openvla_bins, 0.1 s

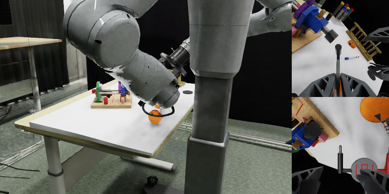R 51 -81 1026, -72 69 -4, 63 63 -46, 50. L 25 -22 965, -7 -1 100, 72 -69 4, 4. Camera 389, 0 -95 -32

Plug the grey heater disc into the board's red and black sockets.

127 116 124 128 126 128 163 128 128 128 128 128 128 0
